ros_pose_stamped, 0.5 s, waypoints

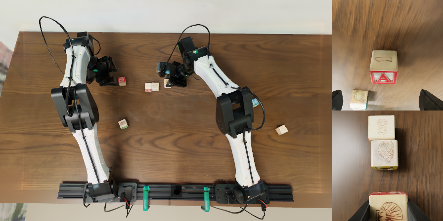R 458 33 56, -1 56 -83, 100 0 -1, 30. L 475 266 67, 5 -42 -91, 98 17 -3, 69. Camera 27 37 896, 33 1 -94, 1 -100 0
right_pose: {position: {x: 0.4584, y: 0.0331, z: 0.0559}, orientation: {x: -0.677, y: -0.676, z: -0.201, w: 0.212}}
right_gripper: {position: 0.0297}
left_pose: {position: {x: 0.4752, y: 0.2657, z: 0.0668}, orientation: {x: 0.625, y: 0.750, z: -0.150, w: 0.158}}
left_gripper: {position: 0.0689}

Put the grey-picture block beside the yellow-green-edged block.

right_pose: {position: {x: 0.4564, y: 0.0346, z: 0.0553}, orientation: {x: -0.674, y: -0.676, z: -0.204, w: 0.218}}
right_gripper: {position: 0.0000}
left_pose: {position: {x: 0.4751, y: 0.2654, z: 0.0668}, orientation: {x: 0.625, y: 0.750, z: -0.150, w: 0.157}}
left_gripper: {position: 0.0700}
